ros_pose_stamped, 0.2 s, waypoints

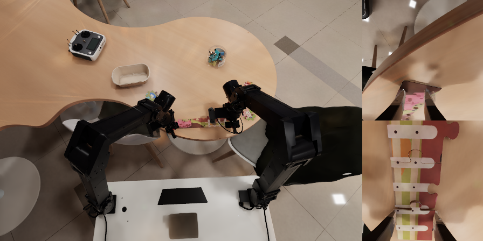R 331 -227 17, 0 1 -100, 100 -2 0, 44. L 327 22 15, 11 -33 -94, 95 33 -1, 23. Camera 11 -4 805, 39 -1 -92, -4 -100 -1
right_pose: {position: {x: 0.3311, y: -0.2275, z: 0.0166}, orientation: {x: -0.713, y: -0.701, z: -0.003, w: 0.007}}
right_gripper: {position: 0.0437}
left_pose: {position: {x: 0.3269, y: 0.0222, z: 0.0153}, orientation: {x: 0.572, y: 0.802, z: -0.103, w: 0.140}}
left_gripper: {position: 0.0227}

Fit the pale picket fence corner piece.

right_pose: {position: {x: 0.3311, y: -0.2275, z: 0.0164}, orientation: {x: -0.713, y: -0.701, z: -0.003, w: 0.007}}
right_gripper: {position: 0.0587}
left_pose: {position: {x: 0.3268, y: 0.0222, z: 0.0153}, orientation: {x: 0.571, y: 0.802, z: -0.103, w: 0.141}}
left_gripper: {position: 0.0223}
